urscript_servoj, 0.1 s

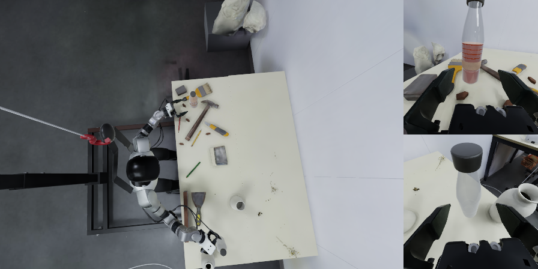R joints -42 -44 -41 3 38 77 -27, 329 -434 135, 64 -56 -52, -66 -75 -1, 81. L joints 8 16 45 -1 -29 -6 -27, 229 389 80, 96 29 4, 29 -96 2, 80. Camera 283 -45 1360, 3 18 -98, 99 -11 1
servoj([-0.7308, -0.7674, -0.7153, 0.0536, 0.6547, 1.3464, -0.4788]) # right
rq_move(1) # right
servoj([0.1359, 0.2784, 0.7855, -0.0223, -0.5145, -0.0964, -0.4759]) # left
rq_move(5) # left

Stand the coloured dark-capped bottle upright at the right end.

servoj([-0.7295, -0.7724, -0.7061, 0.0420, 0.6488, 1.3403, -0.4845]) # right
rq_move(0) # right
servoj([0.1694, 0.2901, 0.8029, -0.0195, -0.5188, -0.0707, -0.4784]) # left
rq_move(0) # left
